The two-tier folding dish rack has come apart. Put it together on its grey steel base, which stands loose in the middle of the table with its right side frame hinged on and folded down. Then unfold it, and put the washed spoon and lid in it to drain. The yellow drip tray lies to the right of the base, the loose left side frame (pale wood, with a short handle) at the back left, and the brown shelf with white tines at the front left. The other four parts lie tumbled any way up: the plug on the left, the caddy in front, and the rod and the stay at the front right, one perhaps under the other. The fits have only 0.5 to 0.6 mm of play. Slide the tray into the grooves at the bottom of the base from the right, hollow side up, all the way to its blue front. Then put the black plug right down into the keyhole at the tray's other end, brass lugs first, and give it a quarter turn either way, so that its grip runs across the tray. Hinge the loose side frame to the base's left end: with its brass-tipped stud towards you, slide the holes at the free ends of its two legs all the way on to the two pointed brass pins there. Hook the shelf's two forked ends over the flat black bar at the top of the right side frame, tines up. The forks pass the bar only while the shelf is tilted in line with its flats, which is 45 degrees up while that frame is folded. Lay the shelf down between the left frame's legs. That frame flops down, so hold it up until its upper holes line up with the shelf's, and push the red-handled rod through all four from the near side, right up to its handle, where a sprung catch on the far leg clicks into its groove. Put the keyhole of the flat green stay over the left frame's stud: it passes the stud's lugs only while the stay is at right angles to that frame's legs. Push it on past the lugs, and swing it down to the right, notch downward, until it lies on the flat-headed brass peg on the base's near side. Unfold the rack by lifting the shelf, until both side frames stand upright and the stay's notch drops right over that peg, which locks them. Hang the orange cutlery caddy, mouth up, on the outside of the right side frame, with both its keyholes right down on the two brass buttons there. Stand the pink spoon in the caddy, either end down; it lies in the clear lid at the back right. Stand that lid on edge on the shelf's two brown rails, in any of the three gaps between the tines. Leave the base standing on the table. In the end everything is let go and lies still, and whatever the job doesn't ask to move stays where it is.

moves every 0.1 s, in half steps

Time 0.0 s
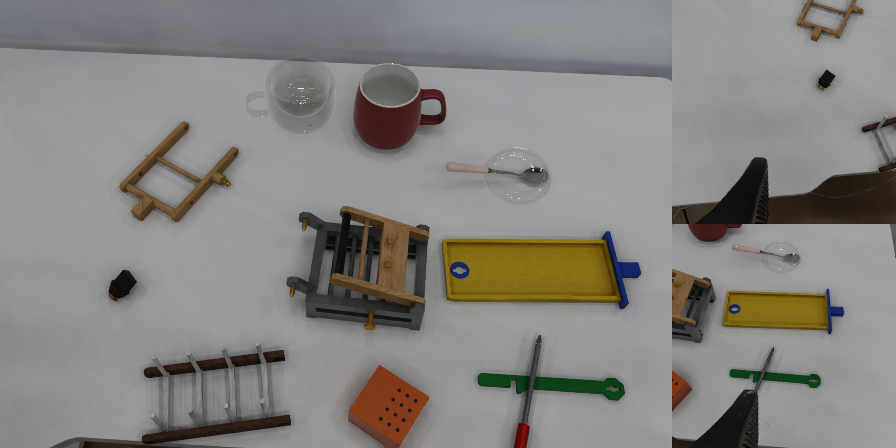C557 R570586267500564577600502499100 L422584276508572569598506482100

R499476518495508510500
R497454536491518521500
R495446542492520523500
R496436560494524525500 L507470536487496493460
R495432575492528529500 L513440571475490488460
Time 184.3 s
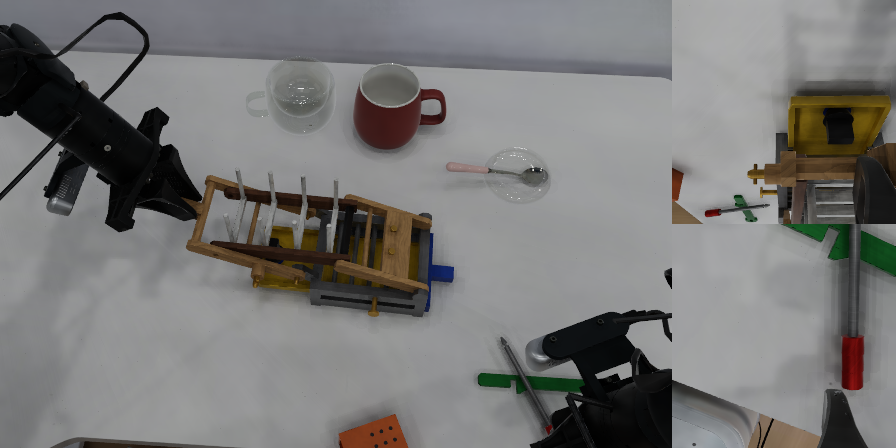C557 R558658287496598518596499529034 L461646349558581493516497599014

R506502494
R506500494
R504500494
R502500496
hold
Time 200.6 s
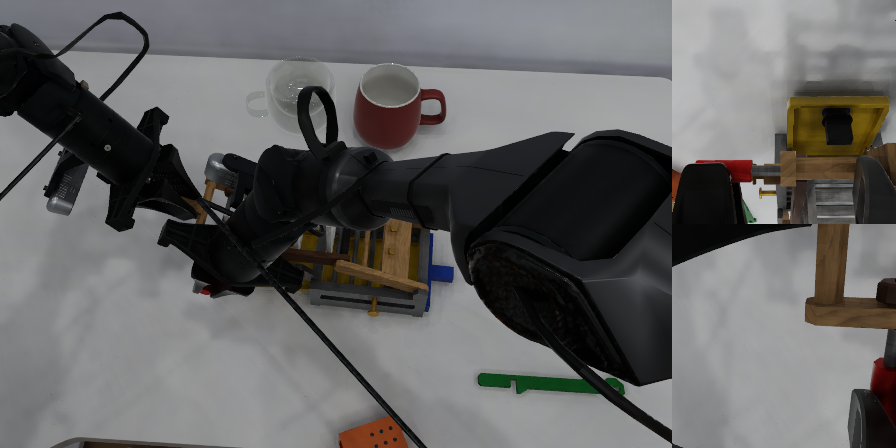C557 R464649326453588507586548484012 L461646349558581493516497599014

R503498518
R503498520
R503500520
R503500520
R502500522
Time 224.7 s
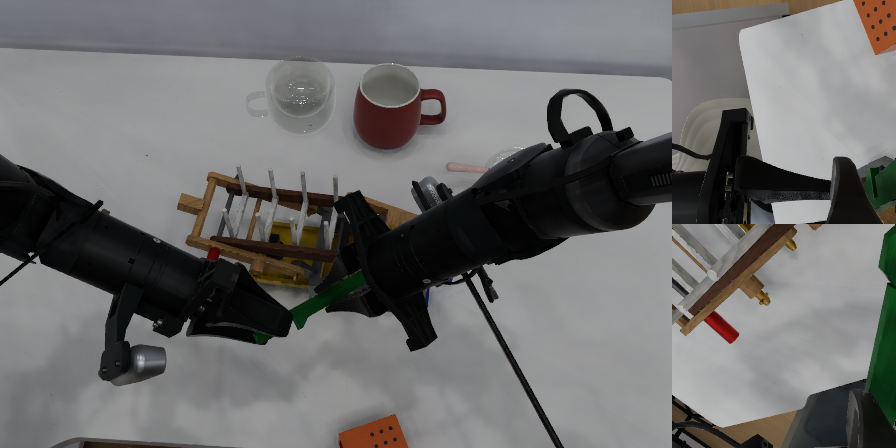C557 R497634317440579506545540420013 L487633306584553487451584523026

L500498500500500500466
L500498500500500500482
hold
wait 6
R500500500500500500517
R500498500500500500517
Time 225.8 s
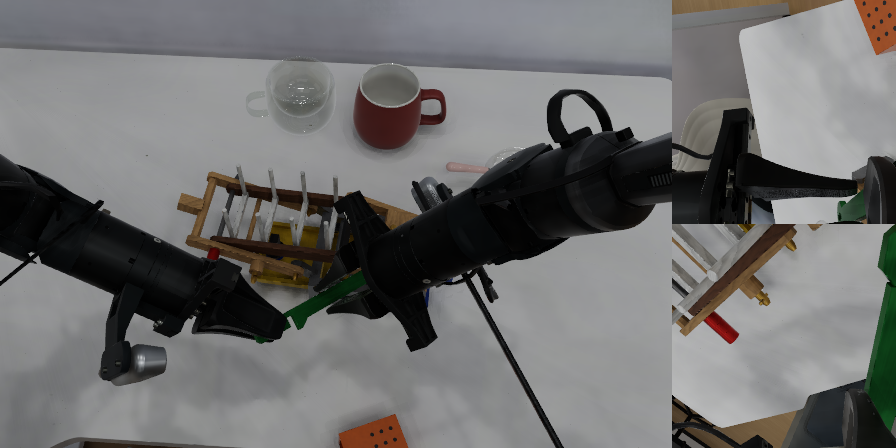C557 R497634317440579506545540420023 L488633306584553487451584523005

R500498500500500500513
hold
hold
hold
hold
R520478499502498500500
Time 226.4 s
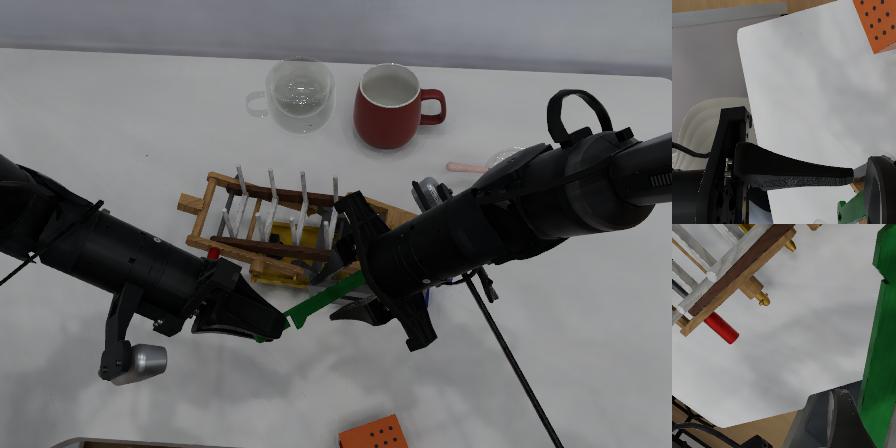C557 R498633317440579506545540420030 L487633306584553487451584523005

R542456497502494500500
R554442496502492500500
R556454500510478497540
R554472502516466495540
R550490504520456493540
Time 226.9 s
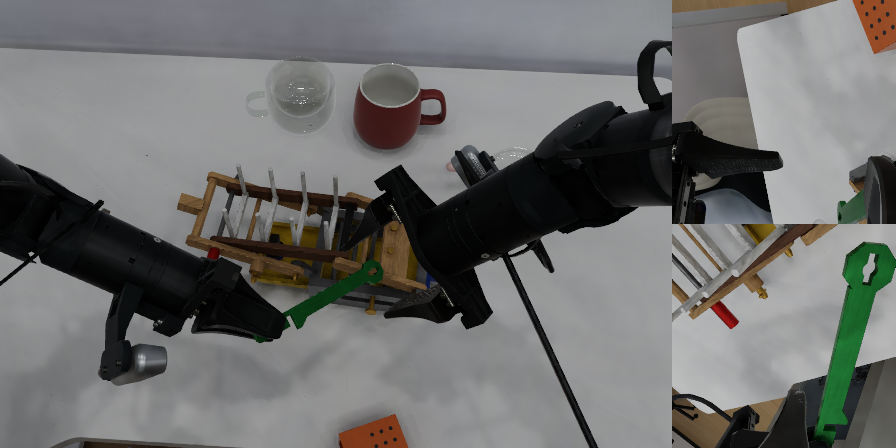C557 R508625317440580504554543428070 L487633306584553487451584523005

R545498509524452492536
R539500513526452492523
R539504513526452492508
R539506513524452492500
R539508513522450492500
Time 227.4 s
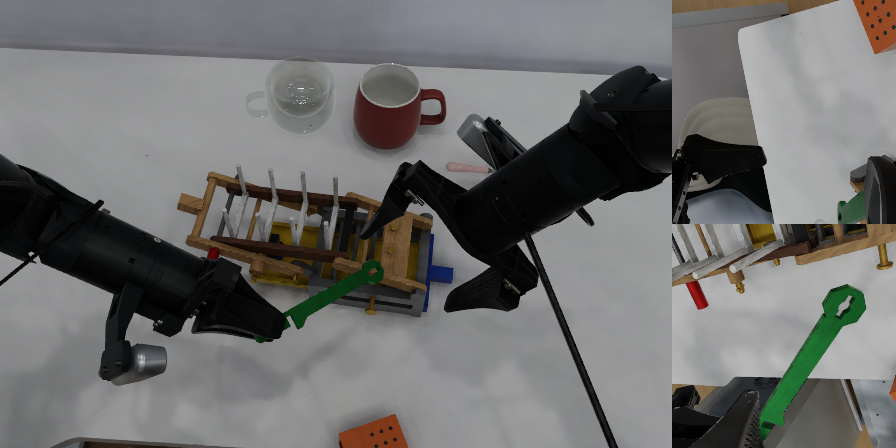C557 R516625319444583499575550456099 L488633306584553487451584523005

R539508513522450492500
R541510513522452492500
R541510511524452492500 L500500502514510497496
R541510513524452492500 L500500502528520496496
R541508513524450492500 L500500504538526495496
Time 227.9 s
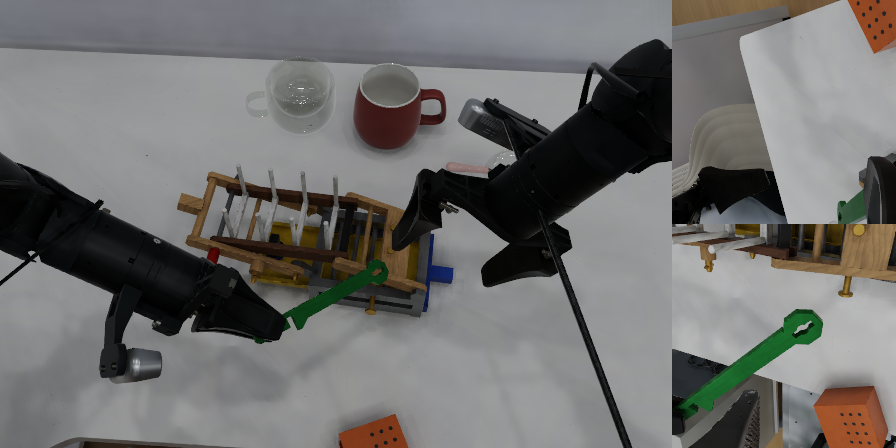C557 R525627321450586495586550491099 L487632306584552486454582533005

R541508515522450492500 L500500506540528495496
R541508513522452492500 L500502506542528495496
R541508513522452492500 L500504506542530497496
R541510513524452492500 L502504506542530497496
R543510515524452492500 L503504508542530497496
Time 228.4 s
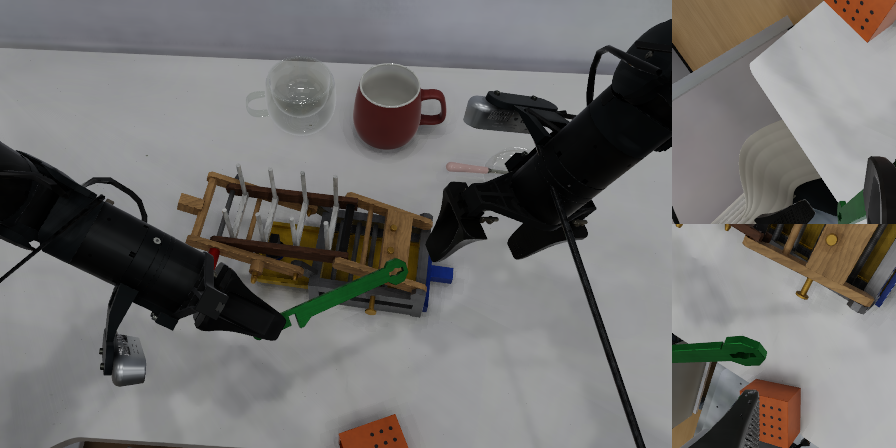C557 R534628323456590494586544527099 L488632306584552482469571563005

R543510515524452492500 L501506508544530497496
R543508515522452492500 L501506508544528497496
R541508517522452492500 L501506508544528497496
R541508519523452490500 L501506510544530499496
R541510519523452490500 L501506512544530499496
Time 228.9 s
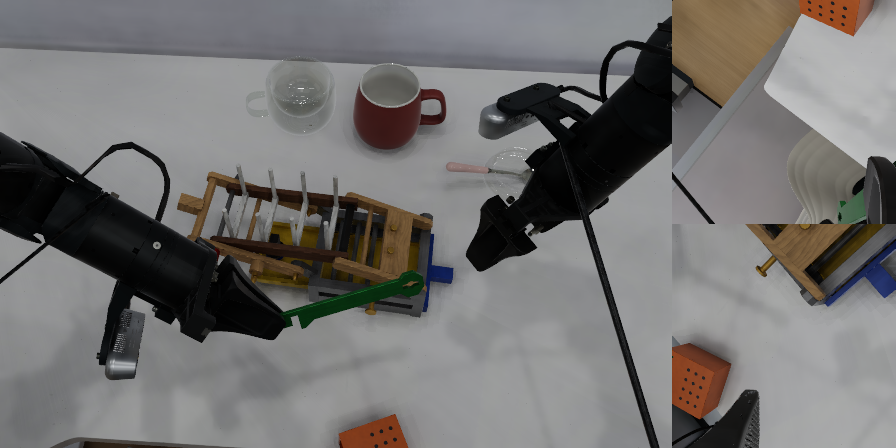C557 R543630326463593495574533559099 L488631307582553480488552585005

R543510519523452490500 L501506512544530497496
R544508521526452492500 L501504510544530497496
R546508523526452492500 L501504510544530497496
R544508523525452490500 L501504512542532497496
R544508523525454490500 L501504512542532497496
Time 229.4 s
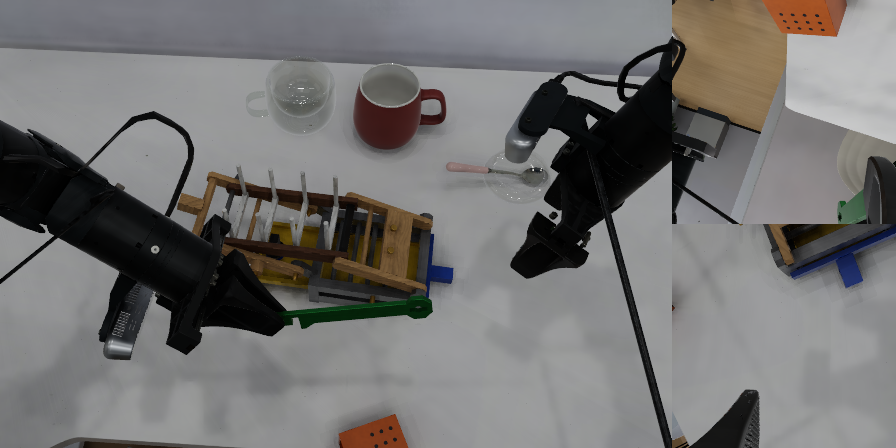C557 R552631329468595499552519584099 L488631307580555476510527596005

R544508523525454490500 L501504512542530497496
R540506523524458492500 L503504510538528497496
R531506518518468495500 L503504510532522498496
R525506514516474495500 L501504510526518498496
R523506512514478495500 L501504510524514500496
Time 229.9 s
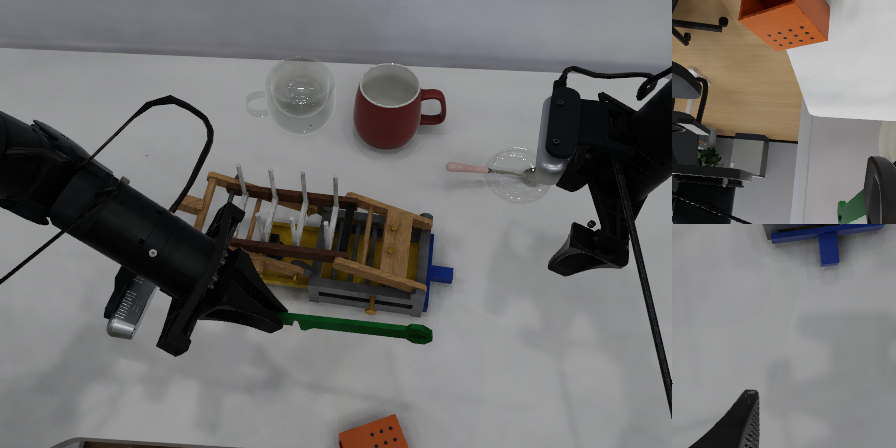C557 R558632332471596503530506595099 L488631308578557474527507596005

R523506512512478495500 L501504512522514500496
R523506510512478495500 L501504512522512500496
R519506509510482495500 L501504512520510501496
R513504507506488496500 L503504512526518498496
R508504503504494498500 L503504512534524498496
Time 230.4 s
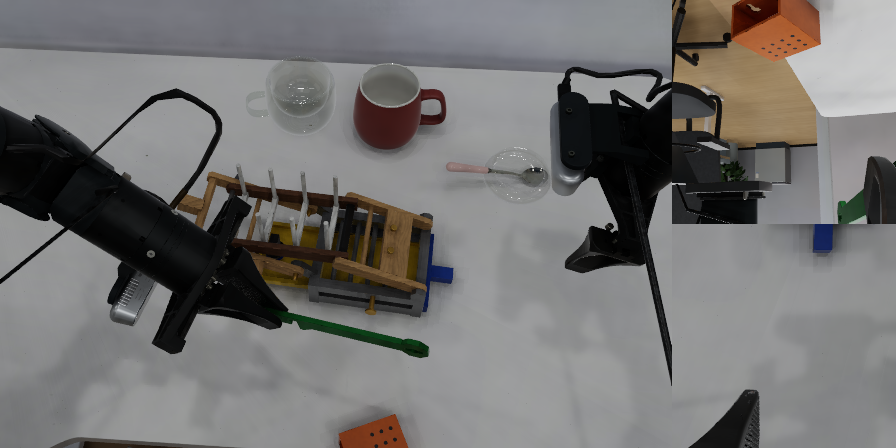C557 R562632333472596506519499598099 L488630308577558473537494593005

R506504502 L503504512540530497496
R504504504 L501502512542532497496
R504504502 L501502512530522498496
R504504502 L501504512518512501496
R502504502 L503504512510504501496
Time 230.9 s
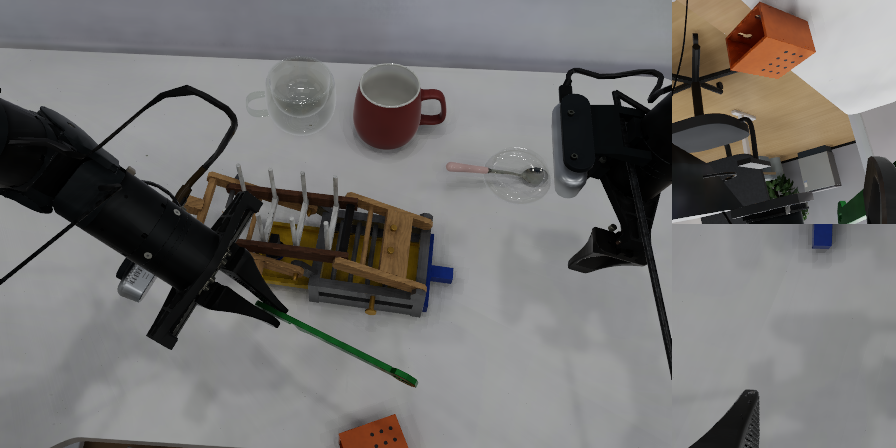C557 R562632334473596506518498598099 L488630309574560471551477583005

L503504510508500501496
L503506508506500502496
L503506508506498504496
L501504508
L500502506
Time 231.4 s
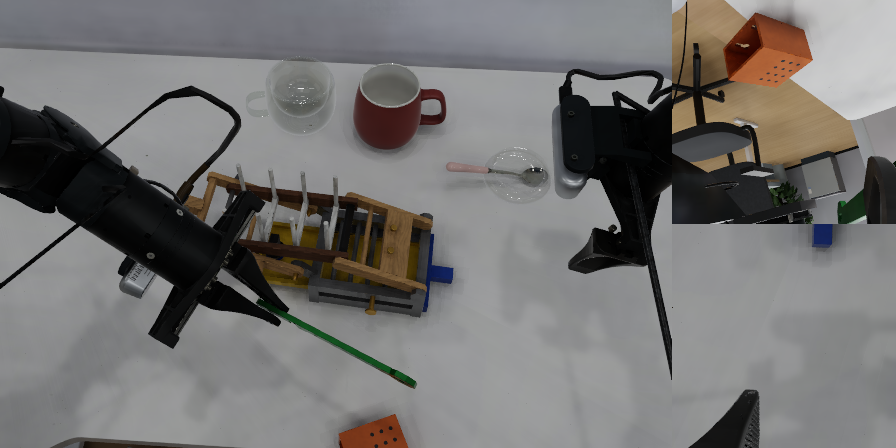C557 R562633334473596506518499598099 L488631309573562472552475582005

L500500504
hold
hold
hold
L500498500510512497496
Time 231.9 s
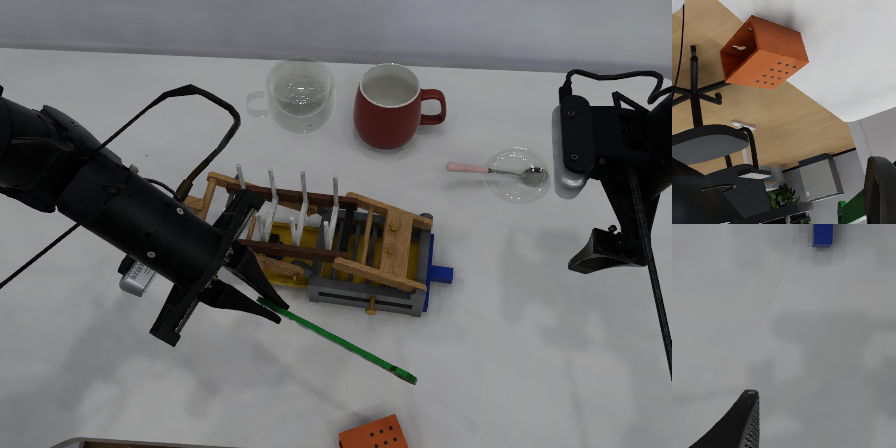C557 R562633334473596506518499598099 L488631310573562473552474582005

L500498502522522494496
L500498504532532494496
L500498504538536493496
L500498504538538495496
L498498504538538495496
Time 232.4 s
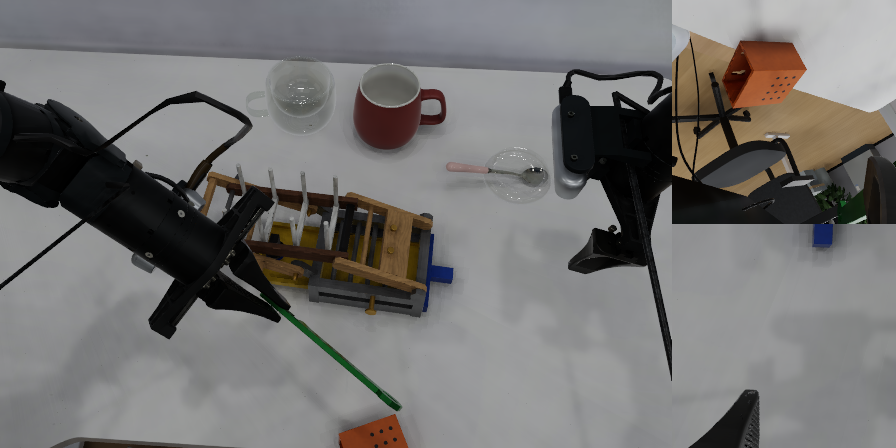C557 R562633334473596506518499598099 L489630310571565472565456563005

L498498506538538495496
L498498506538538495496
L498498506538538495496
L496498506538538495496
L496498506538540495496
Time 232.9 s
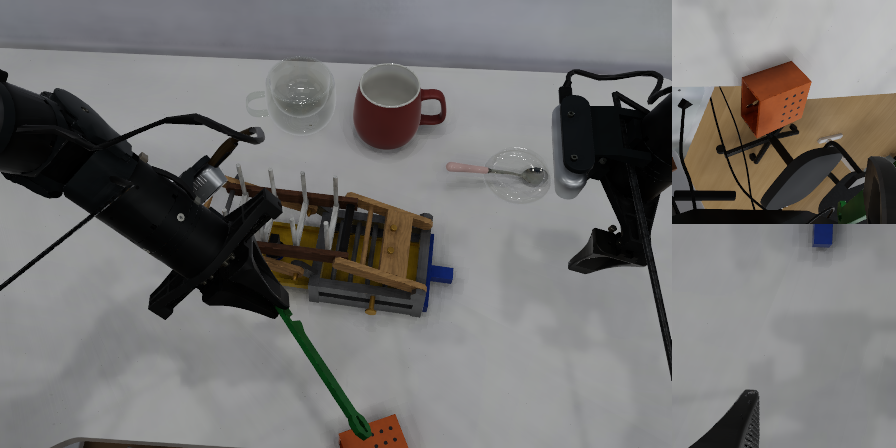C557 R562633334473596506518499598099 L489630311567569471574441532005

L497498508538540495496
L499498508538540495496
L499498508538538495496
L497498508538538495496
L497498508538540495496
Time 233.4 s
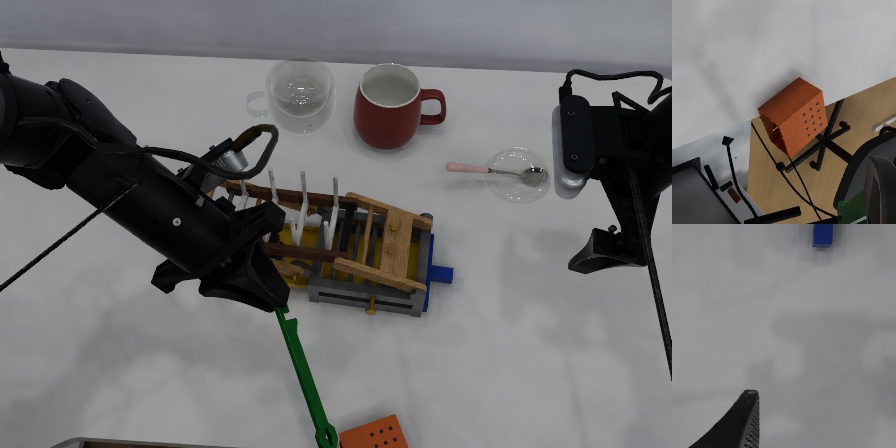C557 R562633334473596506518499598099 L488629312562573472575434497005

L497498510538540495496
L497498510538540495496
L497498510538540497496
L497496510538540497496
L497496510538540497496
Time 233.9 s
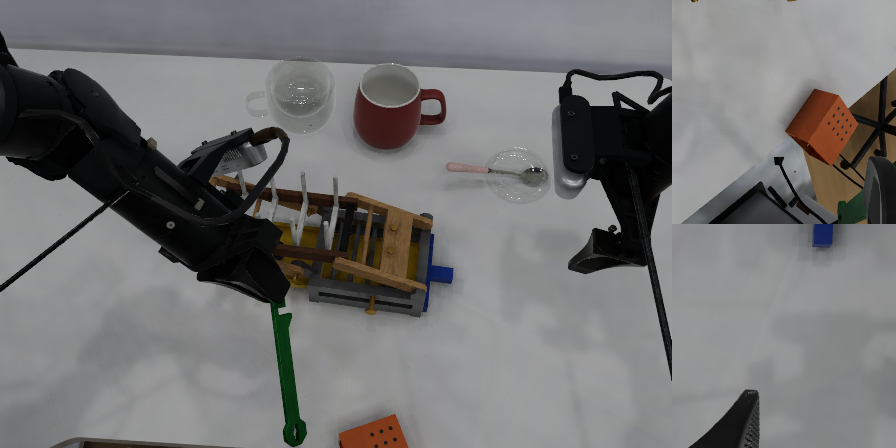C557 R562633334473596506518499598099 L488629313558577474567437462005

L497496510536540497496
L499498512536540497496
L499498512536540497496
L497498514536540497496
L497496514536540497496
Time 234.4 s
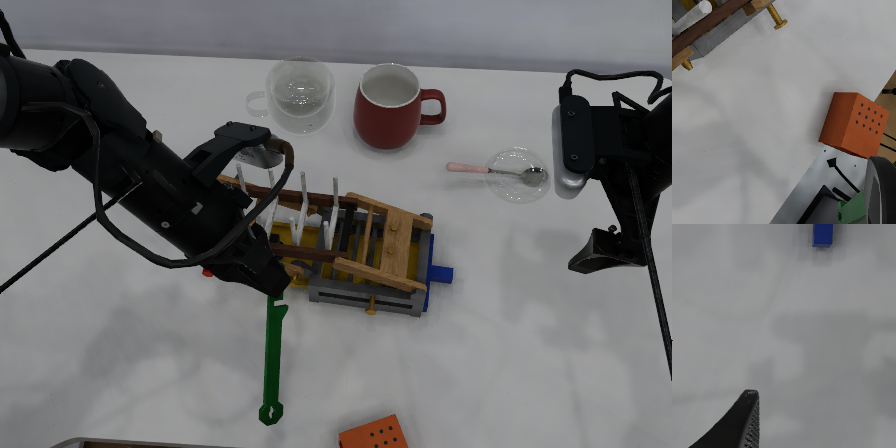C557 R562633334473596506518499598099 L488628315554581477551447432005

L497496514536540497496
L497496514536540497496
L497496514536540497496
L497494514536540499496
L497494514536542499496
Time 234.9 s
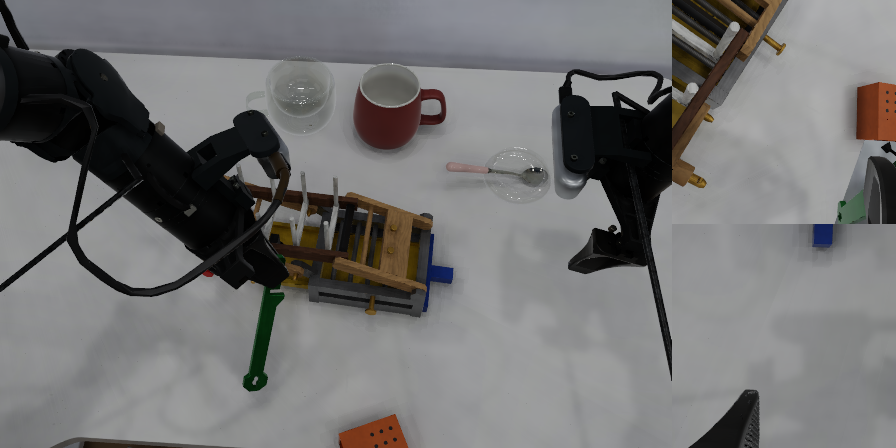C557 R562633334473596506518499598099 L488627317550585482528464411005

L499494516536542499496
L499494516536542499496
L499496516536540499496
L497494518536540499496
L497494518536540499496
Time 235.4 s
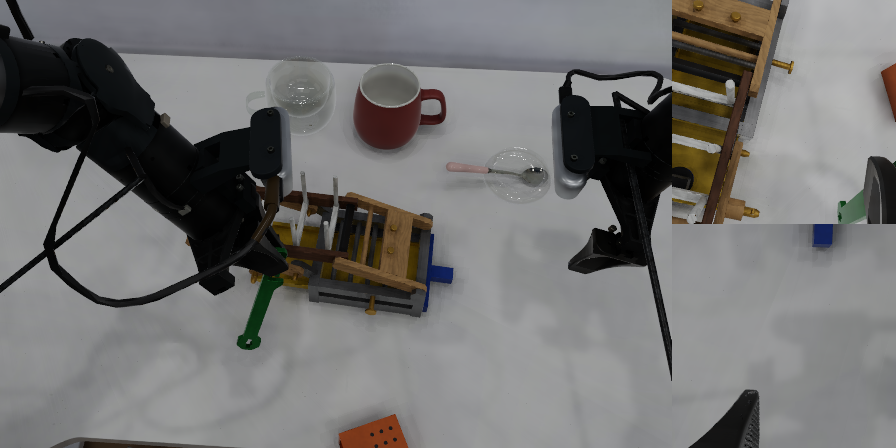C557 R562633334473596506518499598099 L488626319548587488501486401005

L499494518532536500496
L499494518530532502496
L499496520520522503496
L498498522512514501496
L498500524506508502496
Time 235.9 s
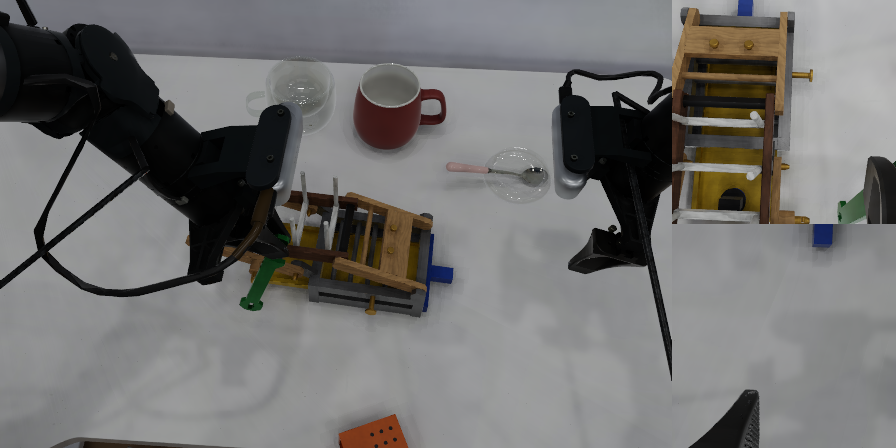C557 R562633334473596506518499598099 L488625323547588494484501401005

L496504522504506502496
L493508513
L492510505
L492510499
L494510498
L494510498
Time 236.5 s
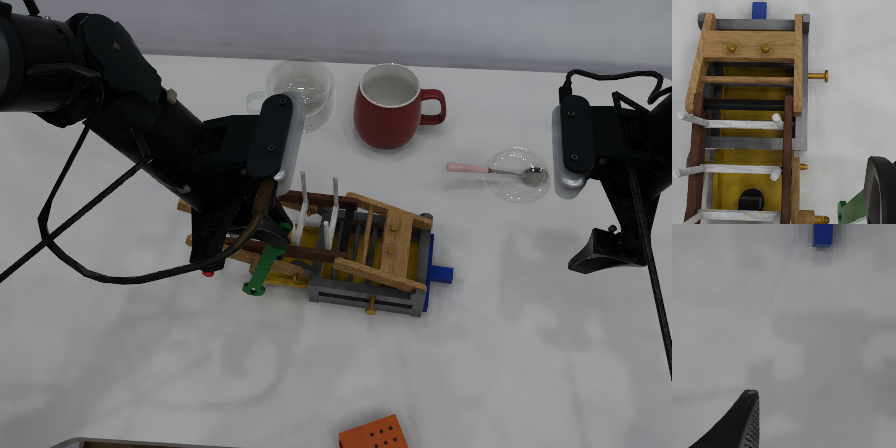C557 R562633334473596506518499598099 L488625325547588495483504402005

L494510498
L494508498
L496504500
hold
hold
